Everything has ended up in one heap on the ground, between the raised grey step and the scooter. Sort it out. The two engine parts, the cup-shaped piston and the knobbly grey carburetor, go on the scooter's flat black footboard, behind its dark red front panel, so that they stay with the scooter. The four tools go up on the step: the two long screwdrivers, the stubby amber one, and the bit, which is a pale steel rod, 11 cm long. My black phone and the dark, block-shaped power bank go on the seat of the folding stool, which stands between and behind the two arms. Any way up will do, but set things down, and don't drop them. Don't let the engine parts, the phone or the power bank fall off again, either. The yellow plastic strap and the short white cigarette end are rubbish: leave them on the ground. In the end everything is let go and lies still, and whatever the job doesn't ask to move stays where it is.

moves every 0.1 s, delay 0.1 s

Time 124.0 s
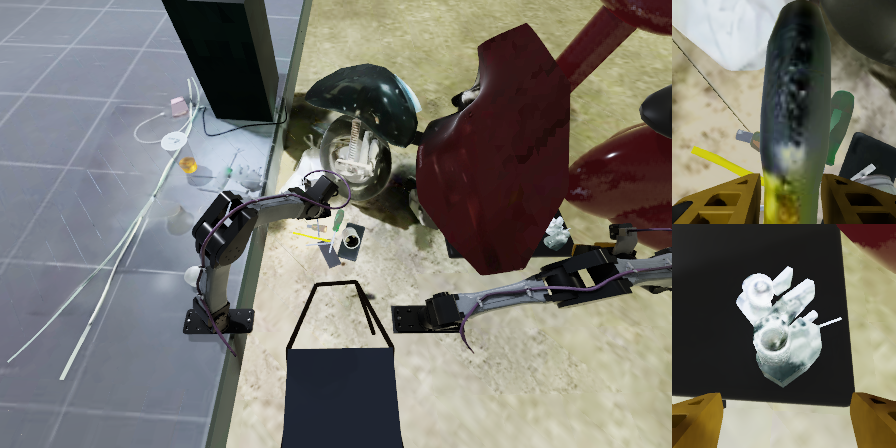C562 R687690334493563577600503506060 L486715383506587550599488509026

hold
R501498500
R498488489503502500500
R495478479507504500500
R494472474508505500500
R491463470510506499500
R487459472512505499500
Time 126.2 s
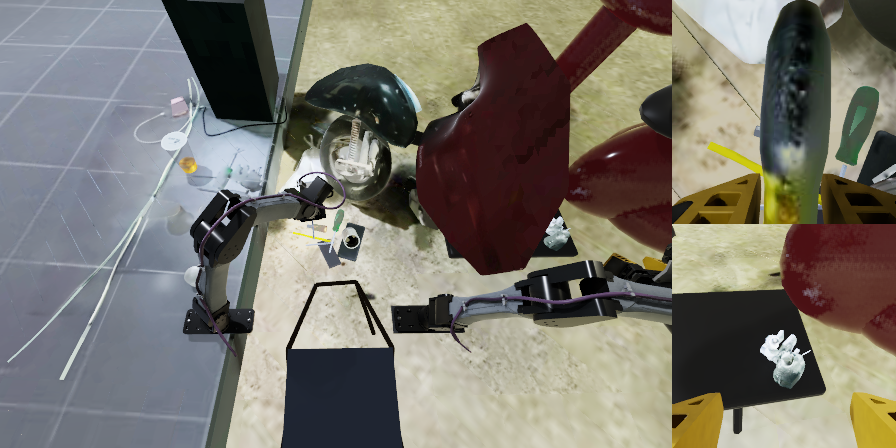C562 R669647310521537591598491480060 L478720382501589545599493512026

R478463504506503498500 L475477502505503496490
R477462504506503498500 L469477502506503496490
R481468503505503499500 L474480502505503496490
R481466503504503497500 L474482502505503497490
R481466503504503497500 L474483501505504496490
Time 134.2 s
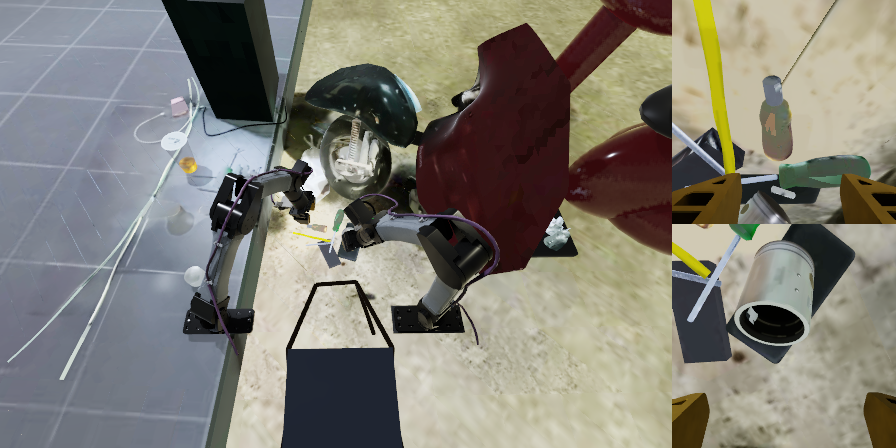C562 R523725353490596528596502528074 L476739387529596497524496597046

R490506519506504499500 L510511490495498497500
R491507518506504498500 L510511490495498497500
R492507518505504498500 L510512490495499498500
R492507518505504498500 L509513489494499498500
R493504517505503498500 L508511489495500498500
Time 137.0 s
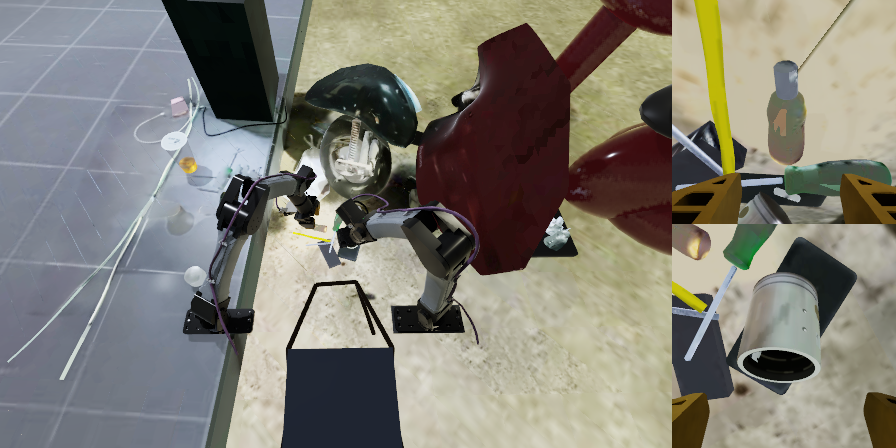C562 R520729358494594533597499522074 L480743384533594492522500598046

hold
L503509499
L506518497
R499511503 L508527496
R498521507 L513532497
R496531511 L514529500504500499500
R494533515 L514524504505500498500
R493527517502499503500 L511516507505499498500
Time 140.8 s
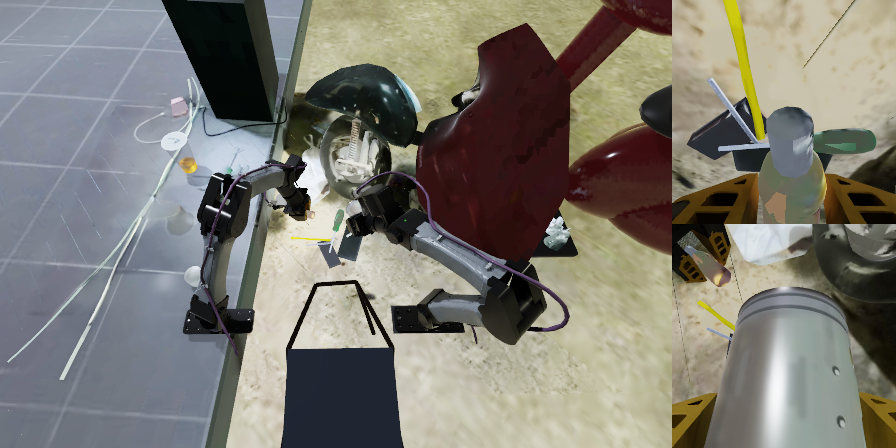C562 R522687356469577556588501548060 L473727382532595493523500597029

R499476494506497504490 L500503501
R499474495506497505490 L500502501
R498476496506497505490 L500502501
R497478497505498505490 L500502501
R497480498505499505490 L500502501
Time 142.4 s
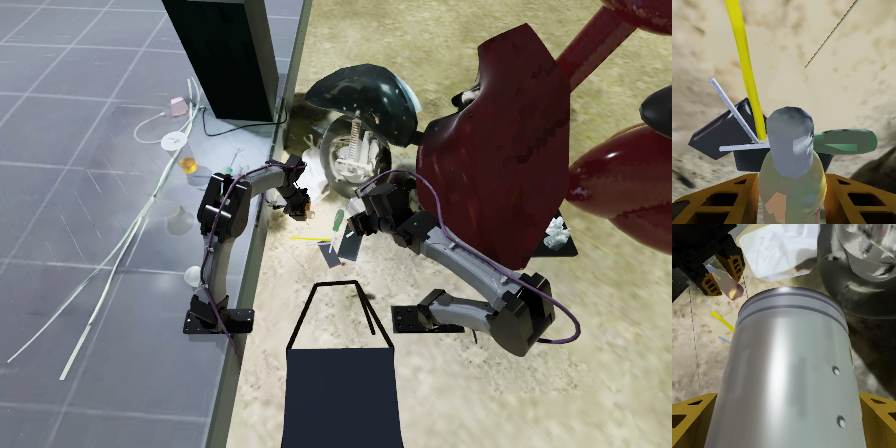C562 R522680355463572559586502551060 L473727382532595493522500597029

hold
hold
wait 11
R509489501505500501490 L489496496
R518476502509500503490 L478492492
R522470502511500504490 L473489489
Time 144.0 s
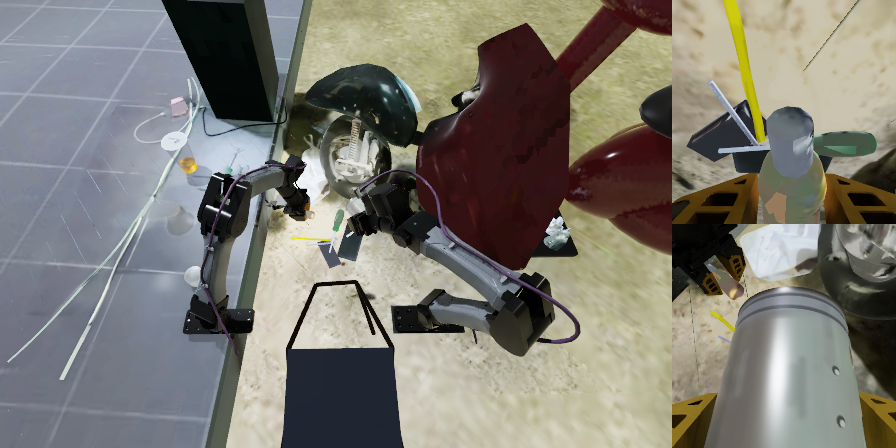C562 R522679355463571560586502552060 L471730381531595491522502598029

R528463500514501505490 L470479489
R528465497514500504490 L472467493505502498490
R529467495514499504490 L471463492506503497490
R522478494510499502490 L478468493505503498490
R521480493510499502490 L477472489503503498490
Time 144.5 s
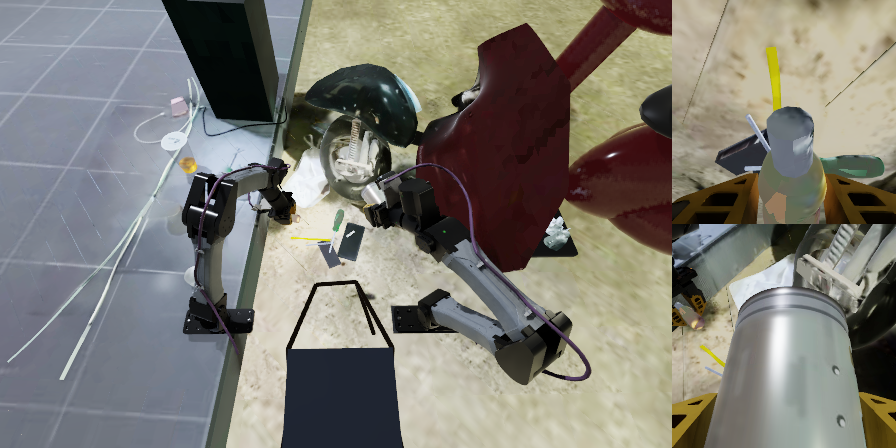C562 R534662356460554574587498548060 L457726378531595492520502598029

R521479492511499502490 L475474485502503499490
R526473492513500503490 L469473480501503499490
R520478492511500502490 L475473484501503499490
R517478491511499502490 L475473483501503499490
R517476491512499502490 L474474480500504499490
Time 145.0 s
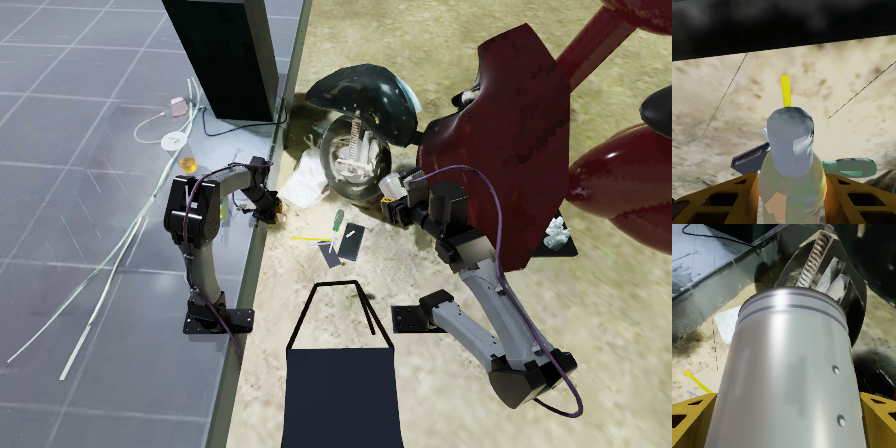C562 R542653355461543581588494546060 L448723376532595494520500598029

R523468490514500503490 L469473475499503500490
R517471491513500503490 L475475479499503500490
R513467490514499503490 L475475479499503500490
R512462489515499503490 L474476477499504500490
R518454489518501504490 L468475474498503500490
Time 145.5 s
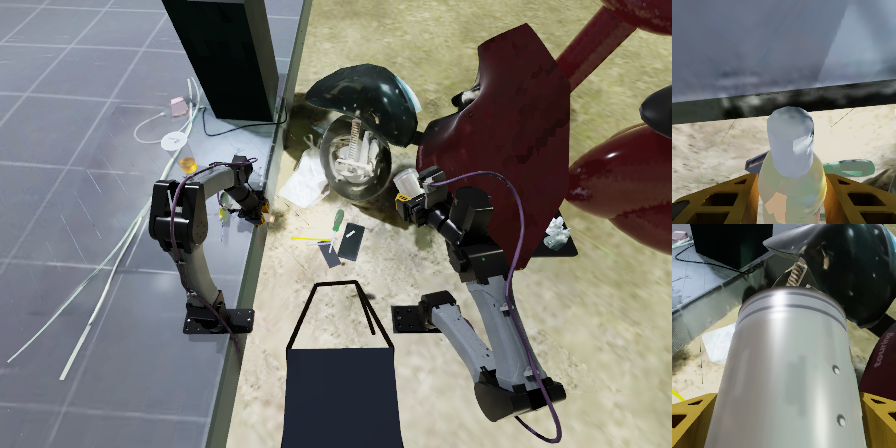C562 R551644352463531588590490542060 L436718372532595495520499598029

R513459489516500504490 L474476476498503500490
R510457488517499503490 L475476476498503500490
R509454488518499503490 L475477474498504500490
R514448488521501503490 L469476472498504500490
R510453489520500502490 L475478475498503501490
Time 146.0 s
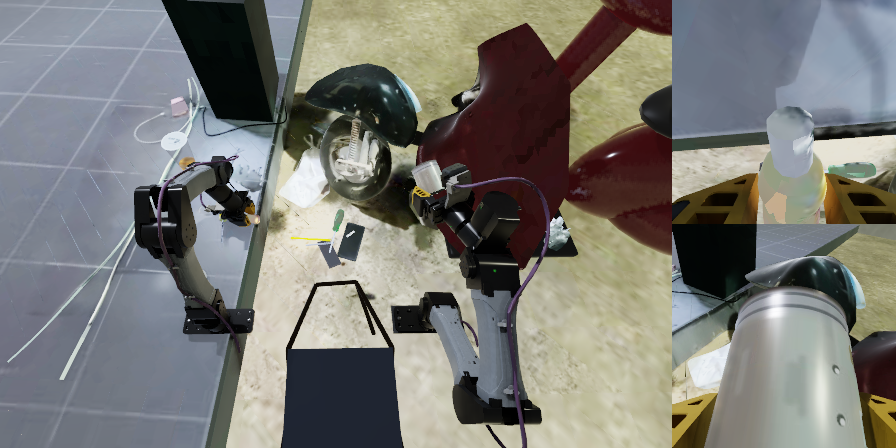C562 R559632350468517593593489534060 L424713369533594495519498598029

R507450487521500502490 L476477474498504501490
R507447486521499502490 L476477473498505501490
R511441484523501503490 L470476471498504501490
R508450487519501502490 L475478474498503501490
R504452485519500501490 L475479474498504502490
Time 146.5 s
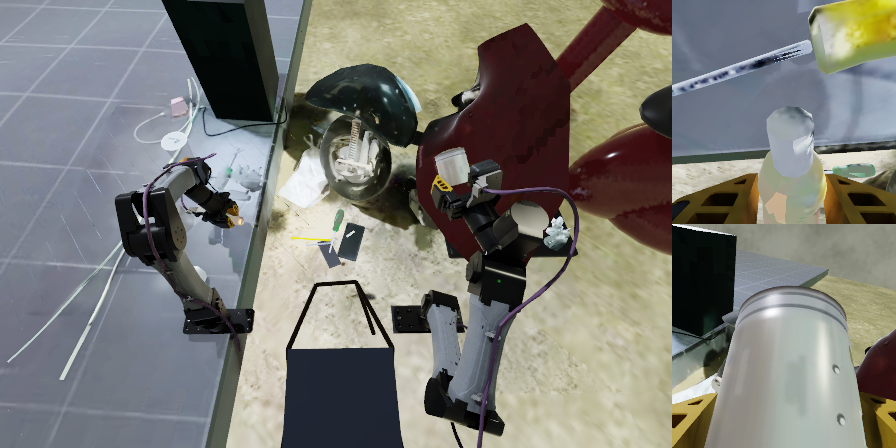C562 R566618346474499596595485526060 L413710365534594496518498598029

R504451483519500501490 L475479474498505502490
R510446482520503501490 L470477473498505501490
R507454484517502501490 L475477477498504502490
R506454484517502500490 L475478479499504502490
R510456485516503501490 L474480480500505502490
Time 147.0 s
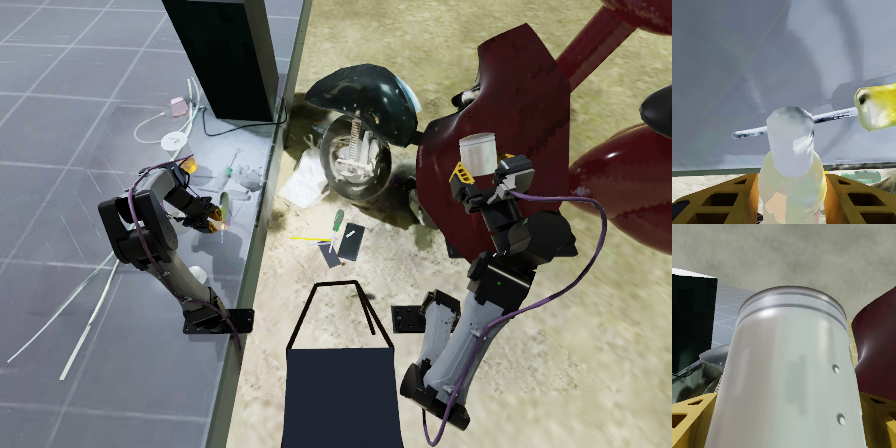C562 R570604342479482596597481518060 L402708360534594494518500598029

R518454486516506502490 L469482478500505502490
R513463489513504502490 L475483480499504502490
R516467489511505503490 L484497483499505502490
R521469488511508504490 L490511485498505501490
R528468487511511505490 L491521485498504501490
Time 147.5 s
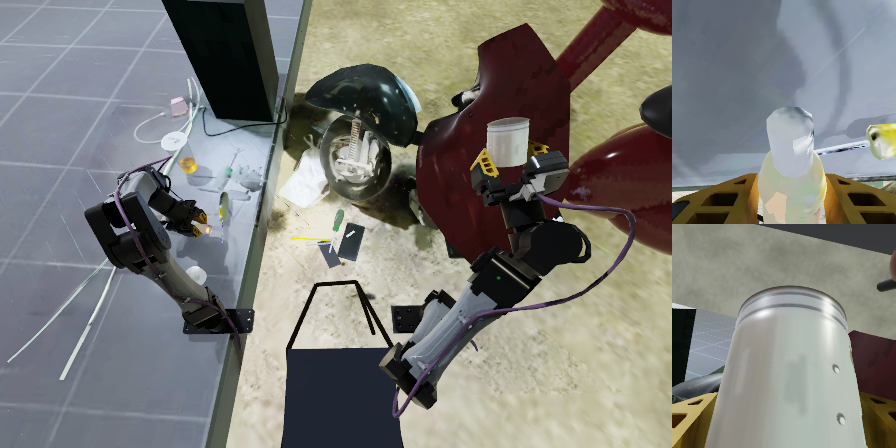C562 R577590337488468594598479506060 L391707356533594496519498598029

R529468484512512506490 L493528487498503501490
R530469482512512507490 L496530491498503501490
R522477485509509506490 L499521495499503501490
R521479482509509506490 L499516497499503502490
R523481479510512507490 L500513496499502502490
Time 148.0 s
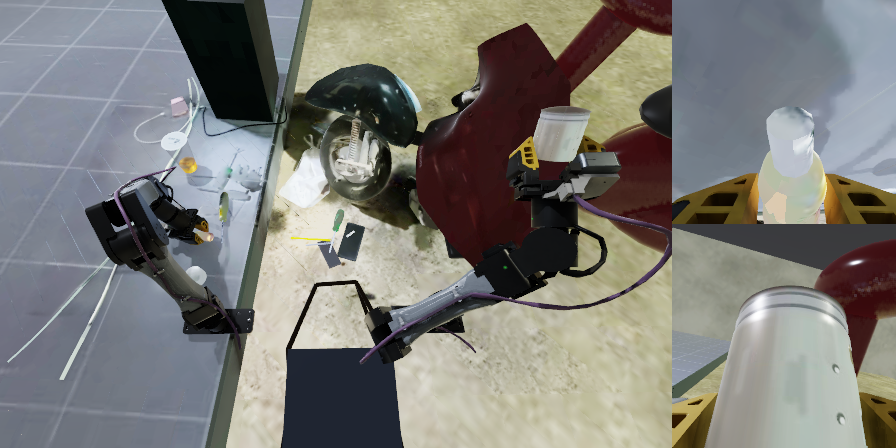C562 R588580331507457590597482484060 L389716354533594495521498598029

R534485475509516510490 L501510494499502501520
R541490476509515512490 L502507493498502501520
R535495483507510512490 L501503493498502501518
R539502487506506513490 L498490494497502501500
R543507488504506514490 L495478494497502500500
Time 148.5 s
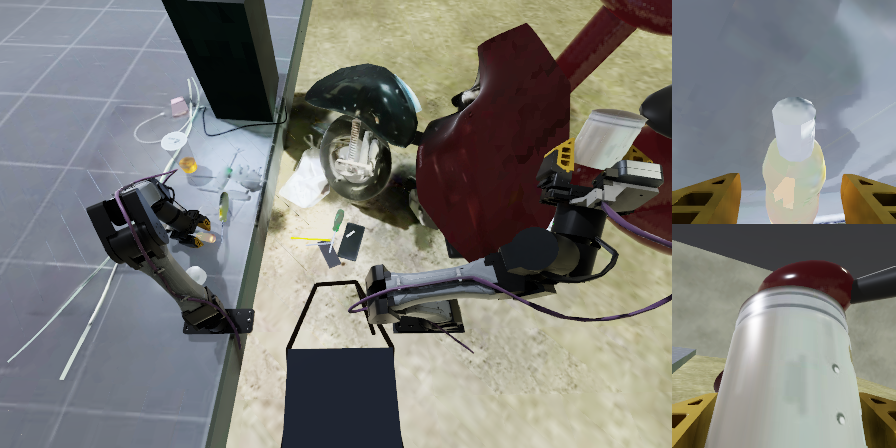C562 R599576324526454585593488464060 L389718354533594496521497598047

R548510486503508514490 L492467495497502500500
R552515486501507516490 L496459494498506500500
R552519488500505517490 L504455491498510500500
R549521489499504516490 L511453489498513499500
R546524491499503515490 L519459490499516500500
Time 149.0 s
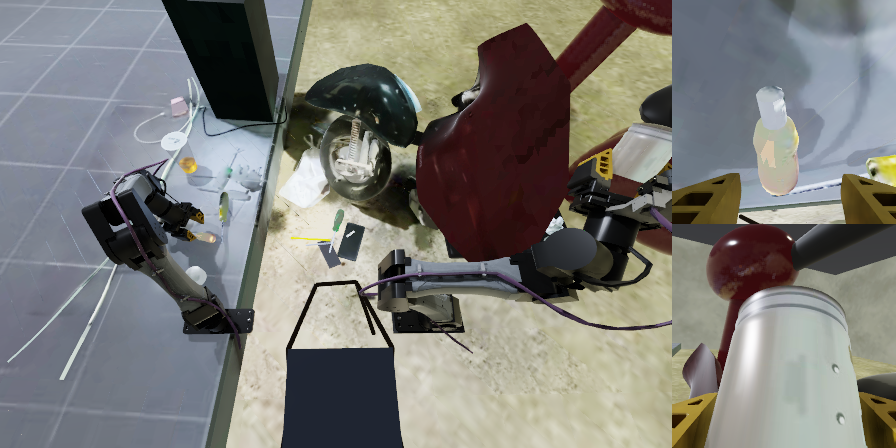C562 R616581321538462584591498458060 L386709357533594497525495597047

R545527491498504515490 L526467492501518500500
R544529492497504514490 L531475493502519500500
R542535494496504514490 L537482496502519500500
R540540496495503513490 L540488498503518500500
R537542497494502513490 L543492499503517500500
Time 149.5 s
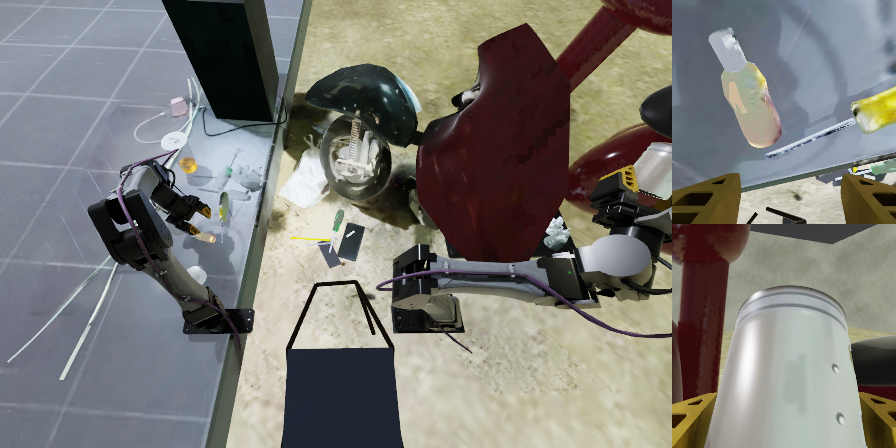C562 R630591320542473587590505458060 L396704360532595493544492589047

R532548501494501513490 L545497500503515500500
R527552504493499512490 L544500505505513500500
R525556506493498511490 L544501508507511500500
R525562507492497512490 L544502511508512499500
R524565508492497513490 L544503512508512498500
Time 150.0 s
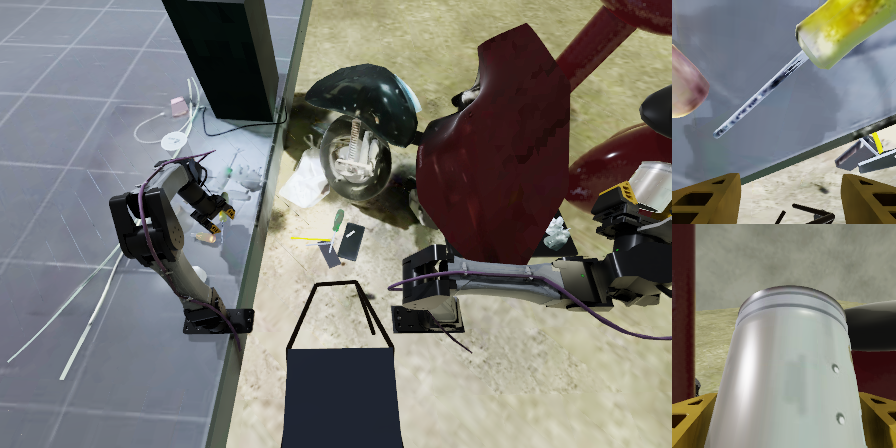C562 R638604322541485590591506460060 L413708363529595488562490578047

R521564508492497512490 L544503513508512498500
R518564509493497511490 L545507511507513498500
R517565509493496511490 L545510510506513498500
R515565510493496511490 L545514509505513497500
R513565510492495511490 L545516509504513497500
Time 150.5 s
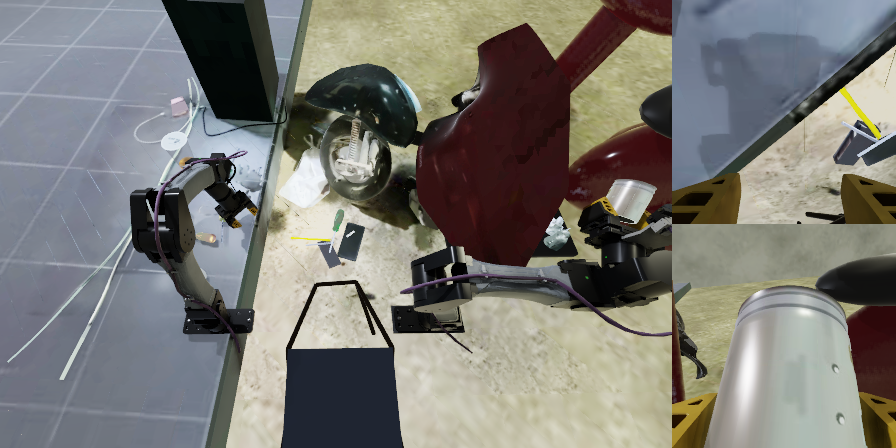C562 R645621325536496593593508464060 L430711369528596492576483562047

R510565510492495510490 L545515510504514497500
R509564510492495510490 L545513512505514497500
R507566510492495509490 L546510515507515497500
R505566511492494509490 L547508519508515497500
R503565510492494509490 L547507519508516497500
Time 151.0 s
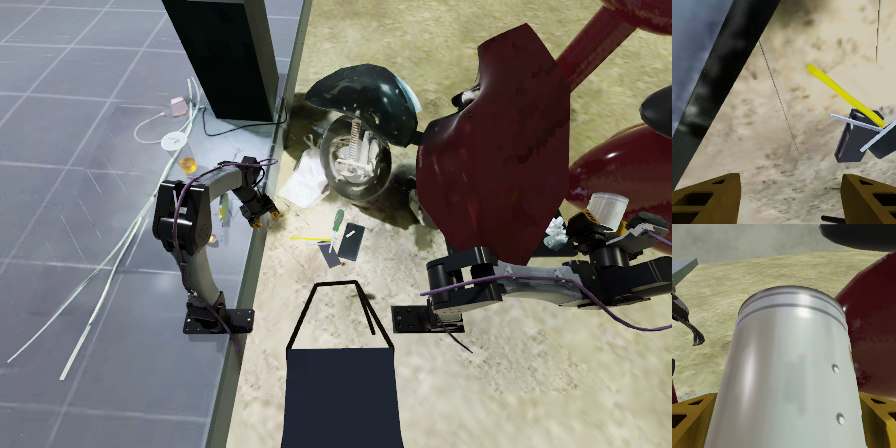C562 R650639329530507595595509469060 L447718372527596490586481547047

R502565510492494508490 L547508518508517497500
R501565510492494508490 L546509517508517497500
R500565510492495508490 L545509516507517497500
R498564510491495507490 L545509516507517497500
R496564510490495506490 L546509516507517497500
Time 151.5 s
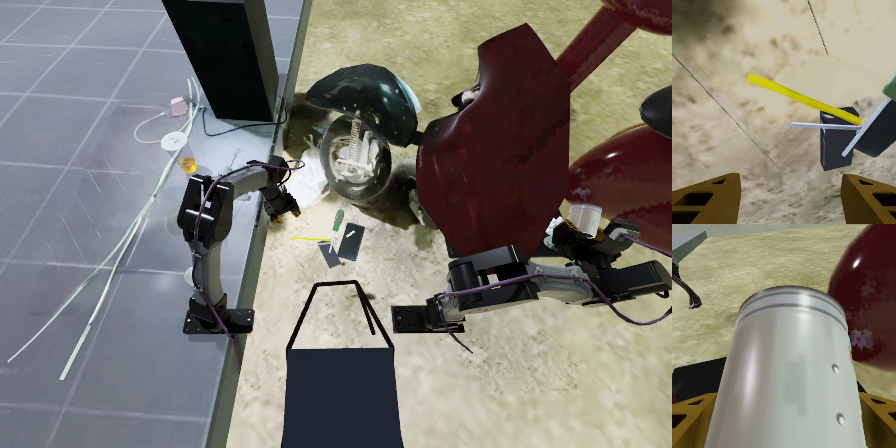C562 R654657333524517596596509474060 L464724378527596491593477527047

R495563510490494506490 L545509514507517497500
R493563510490493506490 L546509514508518498500
R491562510490493505490 L546510513507518498500
R490559510490493504490 L545510514507518498500
R487557511490492503490 L543512513507518499500
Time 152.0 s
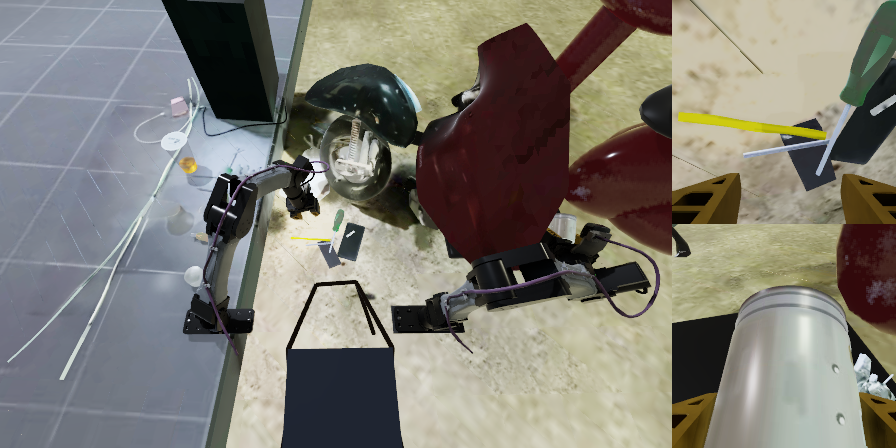C562 R656676337518529594598505480060 L482729384528596492596472505047

R485557512490492504490 L541513510506517500500
R483554511490492505490 L537513506505516501500
R483542507493493505490 L525509501503512502500
R482537505494494505490 L516510497501509503500
R482532504495494505490 L509511496500507503500
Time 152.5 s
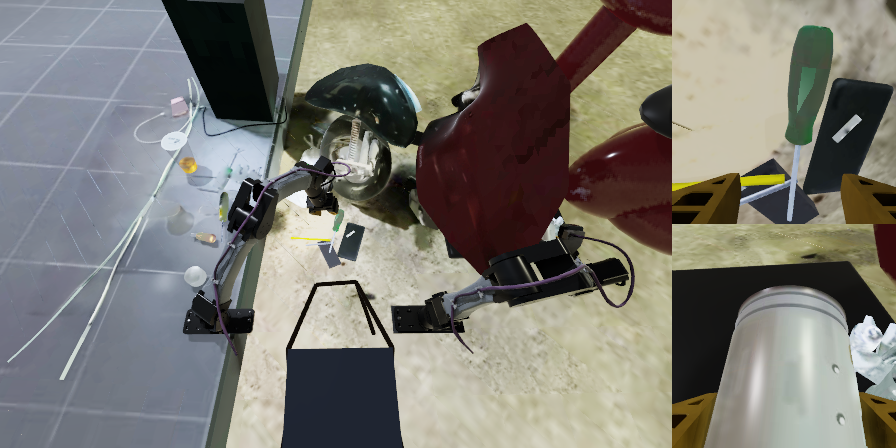C562 R656691341513540591599499487060 L497734388530595494594469488047

R480531505495494506490 L509512496500506503500
R480529504496495507490 L507512495500505504500
R480526503497496508490 L506509496501505503500
R480523502497496509490 L507506495501505503500
R480523502498496509490 L507505496501505503500
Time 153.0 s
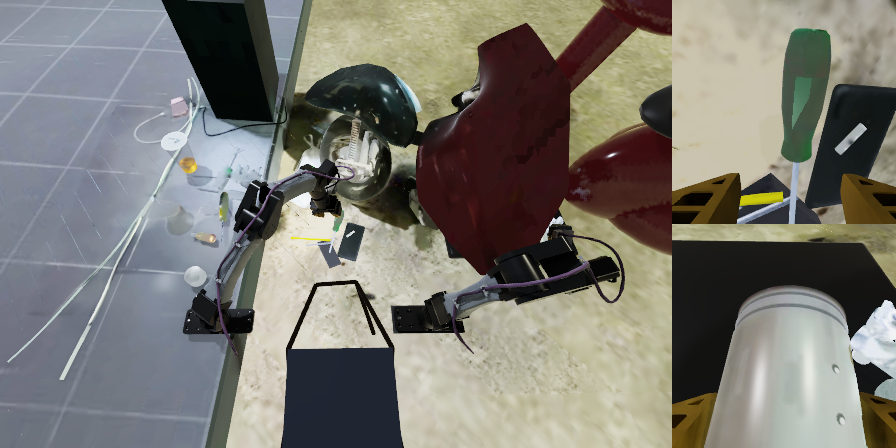C562 R656697343510544589599496491060 L499739388529595493594470485047

R480523502498496509490 L507506498501504502500
R480522502498496509490 L506507497501504503500
R480520501498496509490 L505506496501504503500
R480517501499497509490 L504504496501503503500
R481514500500498509490 L504501496501503502500
